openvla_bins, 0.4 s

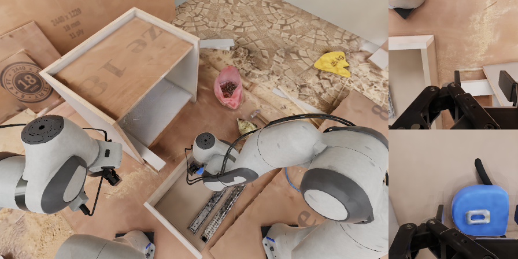R 32 193 976, -2 45 89, -74 59 -32, 88. L -281 153 643, -3 45 89, -74 -61 29, 53. Camera 984, 2 -45 -89

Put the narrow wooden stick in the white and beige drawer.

128 121 113 128 128 128 255 128 128 128 128 128 128 154
